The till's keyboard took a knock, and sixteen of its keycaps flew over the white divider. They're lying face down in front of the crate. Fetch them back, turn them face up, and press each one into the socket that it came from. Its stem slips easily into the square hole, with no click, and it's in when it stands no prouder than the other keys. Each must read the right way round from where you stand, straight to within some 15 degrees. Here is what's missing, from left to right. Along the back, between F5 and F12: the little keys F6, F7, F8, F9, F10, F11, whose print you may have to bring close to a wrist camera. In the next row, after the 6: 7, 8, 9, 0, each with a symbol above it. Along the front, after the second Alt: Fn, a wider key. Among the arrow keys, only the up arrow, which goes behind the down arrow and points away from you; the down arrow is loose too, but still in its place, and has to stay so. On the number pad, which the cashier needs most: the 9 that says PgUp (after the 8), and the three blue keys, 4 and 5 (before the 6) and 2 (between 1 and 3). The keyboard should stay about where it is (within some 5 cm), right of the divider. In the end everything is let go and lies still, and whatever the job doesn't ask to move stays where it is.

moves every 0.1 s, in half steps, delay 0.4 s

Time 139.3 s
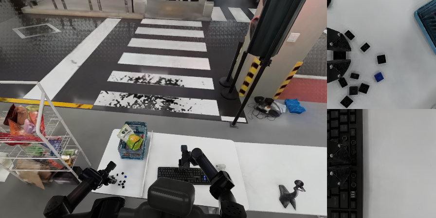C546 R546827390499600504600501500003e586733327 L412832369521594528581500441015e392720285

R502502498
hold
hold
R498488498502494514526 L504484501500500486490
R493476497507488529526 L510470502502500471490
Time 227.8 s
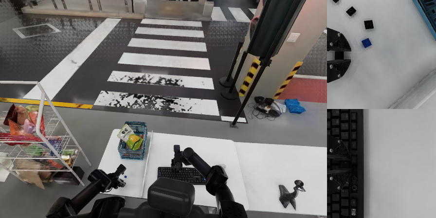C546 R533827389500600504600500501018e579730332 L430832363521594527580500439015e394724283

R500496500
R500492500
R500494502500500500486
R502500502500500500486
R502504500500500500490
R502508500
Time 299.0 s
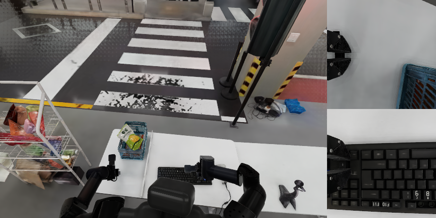C546 R576829375500600504500496600015e619713324 L414832382495594535599500515009e404735289

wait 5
R504500499
R506500497
R504500497
hold
hold
hold
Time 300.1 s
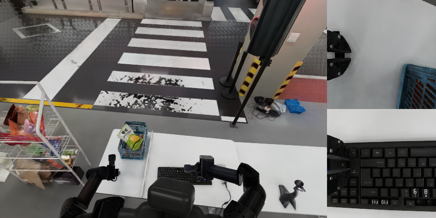C546 R576828376499600504500496600015e619712324 L414832382495594535599500515009e404735289

R500502500500498500514
R500502500500498500506
hold
hold
hold
hold
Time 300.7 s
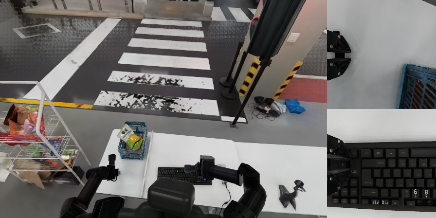C546 R576828376499600504499496600019e619712324 L414832382495594535599500515009e404735289

R500496498
R498490500
R500494498500500500486
R502500498500502500486
R504506497500502500490
R502508498
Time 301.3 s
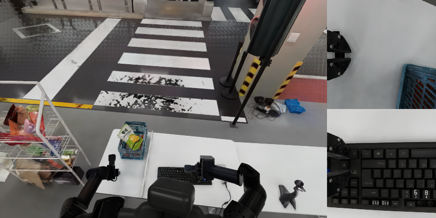C546 R576828376499600504499496600021e619712324 L414832382495594535599500515009e404735289

R500510498
R498508498
R498508498
R499508496
R499508494
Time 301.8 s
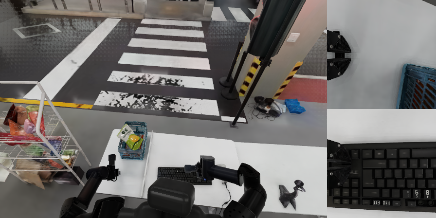C546 R577828376499600504500496600003e619712324 L414832382495594535599500515009e404735289

R499506494
R499506494
R499506494
R499506494
R499506494
R499506494
R499506494
R499506494
R499506494
R499506494
R499498494
R499490494
R501490494500498500520
R502494500500500500520
R502500500500500500515
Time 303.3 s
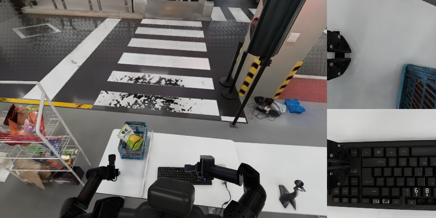C546 R576828376499600505500495600003e619712324 L414832382495594535599500515009e404735289

R500500500500500500506
hold
hold
hold
hold
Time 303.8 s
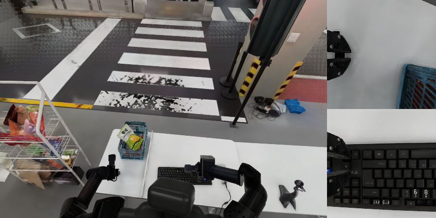C546 R576827376499600504499496600022e620712324 L414832382495594535599500515009e404735289

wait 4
R499506504
R499510506
R499512504
R500510500
R500508500
R500506500
R500504498
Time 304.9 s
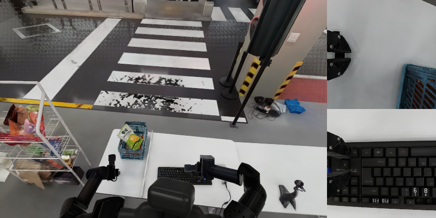C546 R576827377499600505499495600023e619712324 L414832382495594535599500515009e404735289

hold
hold
hold
hold
hold
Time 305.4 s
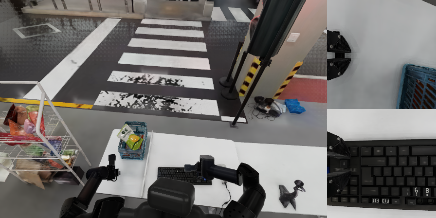C546 R576829377499600505499495600023e619713324 L414832382495594535599500515009e404735289

R498502498500500500485
R498502498500500500485
R498502500500500500488
R501498504502500500494
R502496502502500500494
R502498500500500500494
R502498502
R502496502
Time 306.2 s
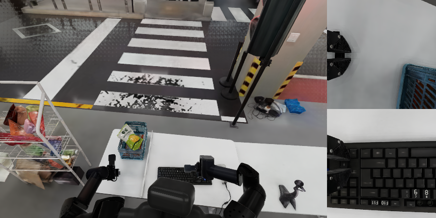C546 R576828376499600504499496600015e619713324 L414832382495594535599500515009e404735289

R502496502
R502496502
R502498502
hold
R502498502
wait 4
R502500498
R503500493
R503502493
R502506498
R500506498
R498504498
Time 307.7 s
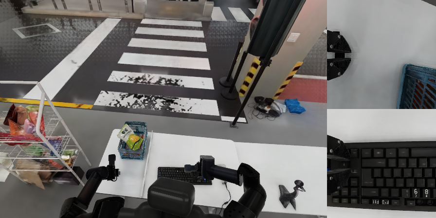C546 R576828376499600504499496600015e619712324 L414832382495594535599500515009e404735289

R498502498
hold
hold
hold
R498502498
